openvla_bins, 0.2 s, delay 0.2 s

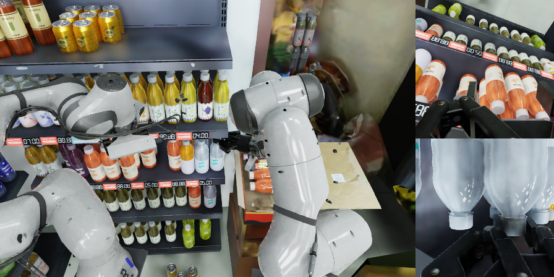R 42 2 1236, -85 -16 51, -49 59 -64, 29. L -267 52 952, -10 55 83, -92 26 -28, 74. Camera 1022, 0 -74 -68

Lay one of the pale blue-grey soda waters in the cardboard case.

133 146 107 128 128 128 0 128 128 128 128 128 128 214
